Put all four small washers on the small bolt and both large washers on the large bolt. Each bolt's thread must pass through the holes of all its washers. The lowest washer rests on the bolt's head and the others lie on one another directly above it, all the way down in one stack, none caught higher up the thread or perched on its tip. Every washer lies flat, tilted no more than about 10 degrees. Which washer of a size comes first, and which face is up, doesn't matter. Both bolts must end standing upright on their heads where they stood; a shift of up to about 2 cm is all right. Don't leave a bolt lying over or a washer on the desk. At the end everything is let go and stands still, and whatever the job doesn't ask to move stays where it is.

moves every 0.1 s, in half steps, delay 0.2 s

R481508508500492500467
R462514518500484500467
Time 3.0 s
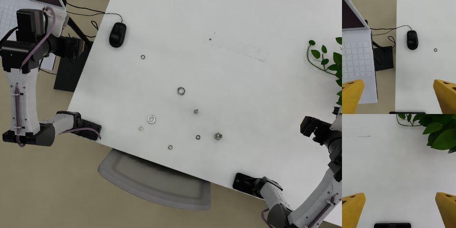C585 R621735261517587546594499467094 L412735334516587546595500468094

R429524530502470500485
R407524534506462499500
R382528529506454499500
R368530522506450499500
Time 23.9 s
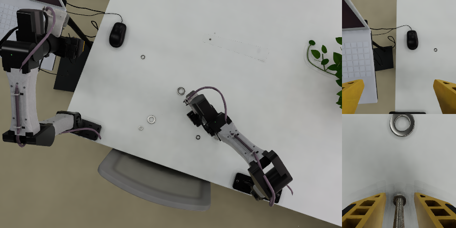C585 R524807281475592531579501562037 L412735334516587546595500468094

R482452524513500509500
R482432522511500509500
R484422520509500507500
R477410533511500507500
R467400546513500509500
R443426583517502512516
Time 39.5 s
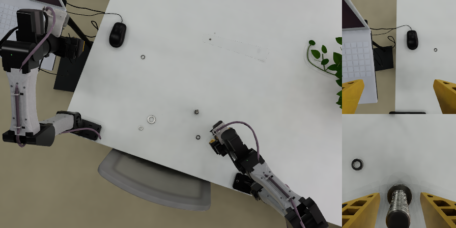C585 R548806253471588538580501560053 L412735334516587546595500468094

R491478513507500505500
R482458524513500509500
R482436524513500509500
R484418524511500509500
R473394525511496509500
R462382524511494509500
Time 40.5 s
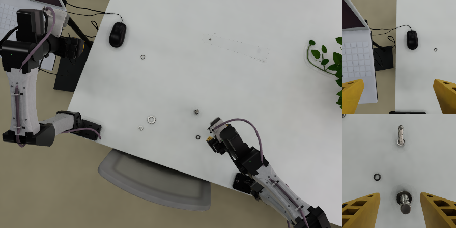C585 R537788257465585539575501566053 L412735334516587546595500468094

R353474538509478507500
R351474538509480507500
R351480538507482507500
R351486540507484507500
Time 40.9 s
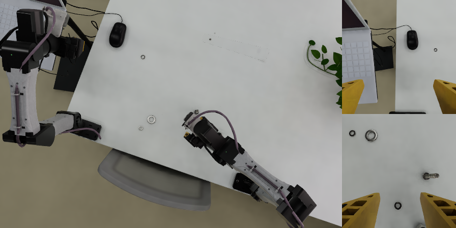C585 R510787263457584534564501577053 L412735334516587546595500468094

R353500540507486507500
R355510536507486507500
R377532531507490505500
R396550525507492505500
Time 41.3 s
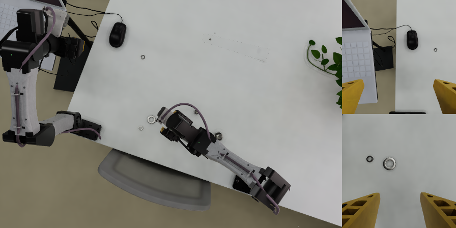C585 R489789268453582532557501582053 L412735334516587546595500468094

R435560517504496504500
R465562510
R483548508
R494544503
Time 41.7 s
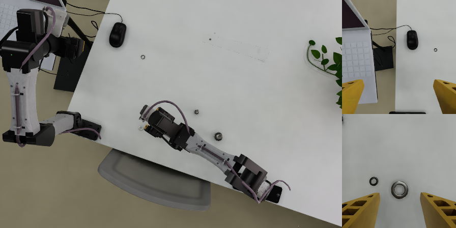C585 R477800271450580532554501584053 L412735334516587546595500468094

R502544496
R504540496
R504528496
R502518496
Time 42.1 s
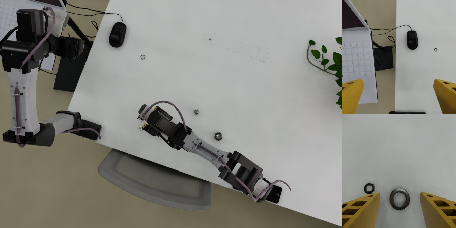C585 R476805272449580532554501584053 L412735334516587546595500468094

R502514496
R502514498
R502514496
R502514496
R502512496
R502510498
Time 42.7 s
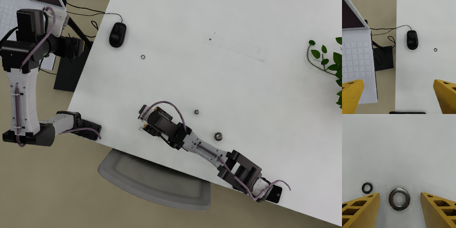C585 R476806271449580532555501584053 L412735334516587546595500468094

R500506500
hold
hold
hold
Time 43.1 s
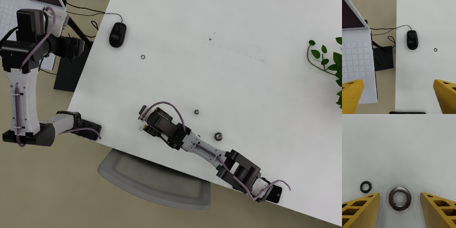C585 R476807271450581532555500584053 L412735334516587546595500468094

hold
R500502500
R502510498500500498500
R504512498
R504516496498498496500
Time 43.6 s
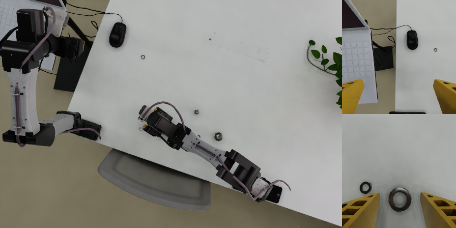C585 R476807271450580532555500584053 L412735334516587546595500468094

R506518495
R504516498498498496500
R504516498
R504514498
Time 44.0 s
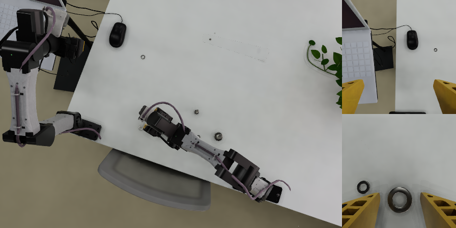C585 R476809271451581532555500584053 L412735334516587546595500468094

R504510498498498496500
R504510498
R504512498
R504516498498498496500
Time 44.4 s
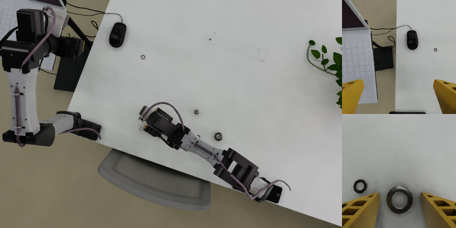C585 R477810271452582531555500584053 L412735334516587546595500468094

R506520495497498494500
R500500500500500500500
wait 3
R500502500500500500460
R500500500500500500460
R500502500500500500467
R502500500500500500466
R502500500500500500466
